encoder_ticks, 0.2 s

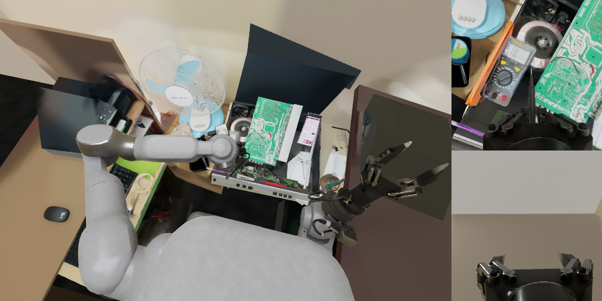R joints -76 81 37 139 8 27 23, 333 -345 620, 43 -33 84, -18 -94 -28, 88. L joints -8 -54 56 -114 -147 -14 -75, 441 14 123, 34 -17 -93, 37 -88 29, 11. Camera 100 -7 1028, 36 8 -93, 23 -97 0
1187,2969,2474,3625,2136,2358,2315,88,1954,1434,2681,751,374,1884,1196,11

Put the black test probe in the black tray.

1187,2969,2474,3625,2136,2358,2315,88,1949,1485,2677,734,355,1873,1195,0
